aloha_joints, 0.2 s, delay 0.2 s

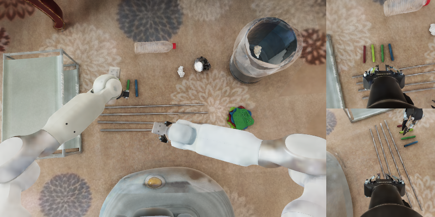R joints -6 58 -75 89 53 -40 2, 339 -32 79, 8 26 -96, 95 -32 -1, 21. L joints 8 -66 51 -56 -105 41 -37, 524 147 61, 11 -1 -99, -14 -99 0, 25. Camera 309 -32 1063, 14 -2 -99, -4 -100 1
[0.148, -1.153, 0.895, -0.974, -1.833, 0.723, -0.650, 0.25, -0.111, 1.011, -1.303, 1.560, 0.924, -0.702, 0.027, 0.21]

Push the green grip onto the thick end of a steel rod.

[0.088, -1.165, 1.020, -0.946, -1.916, 0.680, -0.624, 0.24, 0.013, 1.293, -1.502, 1.315, 0.843, -0.589, -0.182, 0.20]
